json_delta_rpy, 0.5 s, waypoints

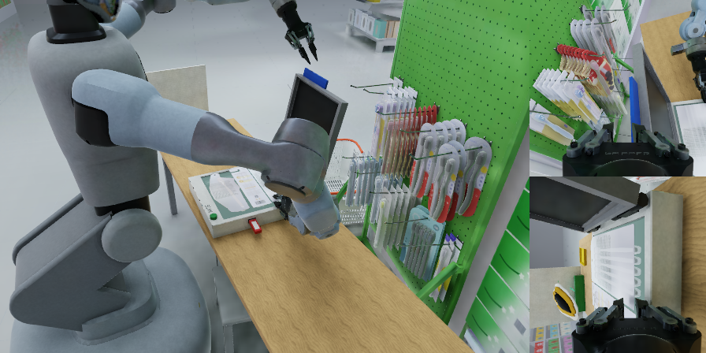R 438 -39 505, 5 91 -42, -2 -42 -91, 16. L 669 153 865, 18 -65 -74, -96 5 -28, 26. Camera -36 -909 1229, 38 75 -54, 89 -45 0

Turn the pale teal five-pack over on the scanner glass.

{"right": {"position": {"x": -2.4, "y": 2.7, "z": -0.6}, "rotation": {"roll": 0.1, "pitch": 0.5, "yaw": -0.1}, "grip": 0.00}, "left": {"position": {"x": -0.1, "y": -0.1, "z": -0.1}}}
